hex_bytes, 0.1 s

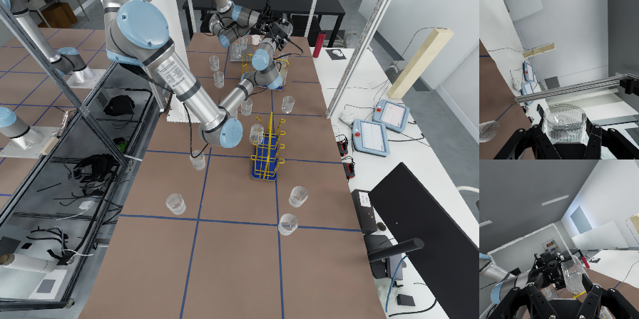R 200 481 1155, 35 -3 94, 82 50 -29, 88. L 272 524 1253, 92 14 -38, 4 -96 -28, 79. Camera 1004, 1 82 57, 100 -1 0

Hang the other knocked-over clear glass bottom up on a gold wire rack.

8008008008008008000007EC8417D97D18187A48BC
